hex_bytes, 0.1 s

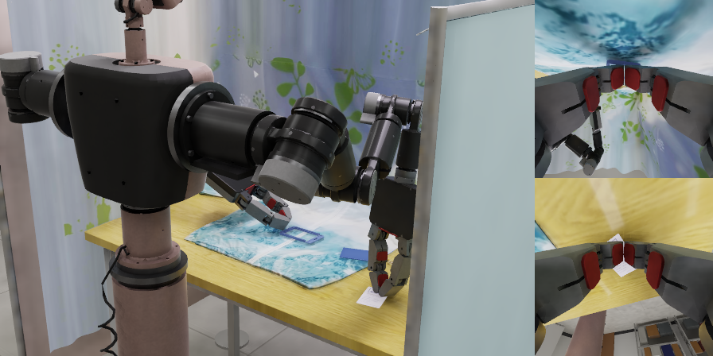R 265 745 1348, -14 98 -13, 47 -5 -88, 10. L 59 725 1703, 76 50 -41, 47 0 88, 3. Camera 752, 0 33 95, 100 0 0

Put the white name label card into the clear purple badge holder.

7E78038078097E47FFE7E800800800800800800F92
